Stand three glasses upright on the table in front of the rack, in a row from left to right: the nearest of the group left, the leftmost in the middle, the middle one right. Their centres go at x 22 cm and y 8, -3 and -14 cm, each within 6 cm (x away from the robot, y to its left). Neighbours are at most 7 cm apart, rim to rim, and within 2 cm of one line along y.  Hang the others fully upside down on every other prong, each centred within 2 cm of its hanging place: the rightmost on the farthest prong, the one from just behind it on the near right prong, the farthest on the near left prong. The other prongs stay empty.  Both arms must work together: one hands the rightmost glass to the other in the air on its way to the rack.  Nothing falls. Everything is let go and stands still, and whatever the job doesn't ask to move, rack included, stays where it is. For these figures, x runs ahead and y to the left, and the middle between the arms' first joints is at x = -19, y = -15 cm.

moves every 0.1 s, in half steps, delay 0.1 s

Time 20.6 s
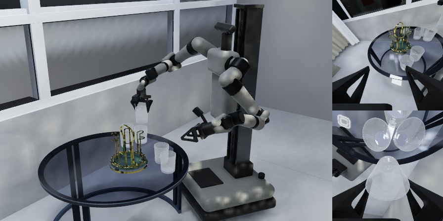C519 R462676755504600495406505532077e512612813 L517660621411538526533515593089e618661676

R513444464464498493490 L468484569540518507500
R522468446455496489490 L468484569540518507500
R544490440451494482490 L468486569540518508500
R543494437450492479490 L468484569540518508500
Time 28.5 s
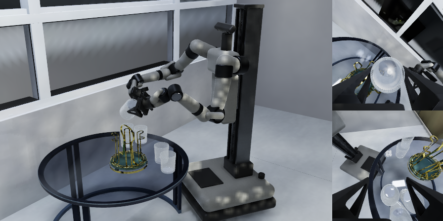C519 R468672725553574458438499422090e511624805 L449639656417540539511444582071e555647668

R488530508516468536500e476456489 L441494458485478471490e429434495
R479524511515472540500 L441490458485478473490e433428496
R469518514514472542500 L445492460485478473490
R476524512515470540500 L453500467483476472490
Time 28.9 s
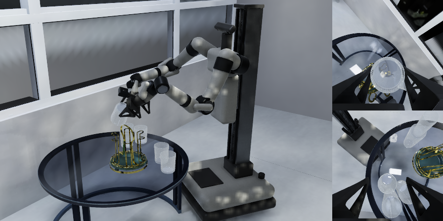C519 R464678728539589476454496411090e508619803 L440641648422558523489452587071e543636669

R487528506514470537500e488462493 L460508474483476472490
R487528506513470539500e487456495 L474526484483478472490
R473520515514470542500 L482538491480478473490
R466516521514474537500 L489542496481478476490
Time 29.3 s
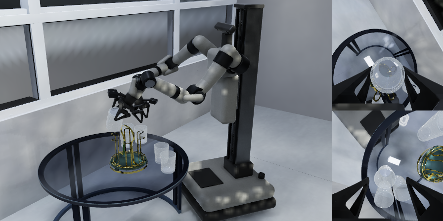C519 R462684728517598492477496403090e506615802 L435647643435576502466468588071e534626674

R480518514511476532500 L492540499482480478490
R495518507509482522500e499486502 L494526500488486487490
R495512507505488515500e499484502 L496514500493490491490e483484534
R490504509503496508500 L498502495495494496490e486486525
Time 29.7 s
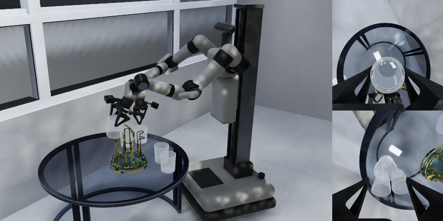C519 R461688729502600500492500400090e506613802 L435655642446583487452482586071e530623680

R488496508 L492494505
R493496506 L493492508
R495498507 L496494500
R495500507 L496494500
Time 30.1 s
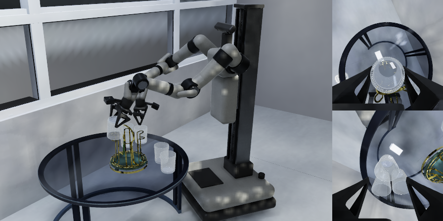C519 R460688730501600500493500400090e506612802 L435655643446583488452481586071e529622682

R495500507 L496494500
R496498505 L497494503
R497498503 L497498503
hold
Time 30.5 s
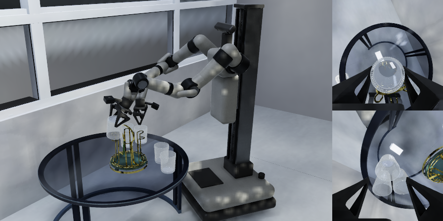C519 R460688730500600500492500400090e506612802 L434654643445583488452481586071e529621682

hold
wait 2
L498512499498498495490
L494522500495498490490
L494532504499498491490
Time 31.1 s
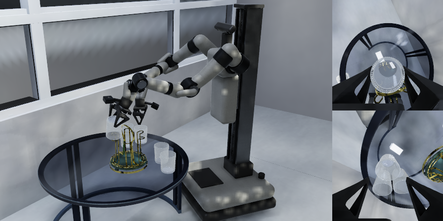C519 R460688730500600500492500400090e506612802 L433657644448585487452484586071e528620683

L497538501e496498516
R498516499 L500558500e499514519
R494534498 L498578512
R498552499 L498590516
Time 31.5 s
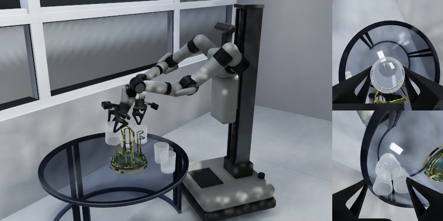C519 R457690732498600501491501400090e506613801 L431665643448584485451485586071e527619684

R510562491 L502592511
R512560492 L504572506
R509552493 L504546495e499500504
R507534492 L504526491e498496506
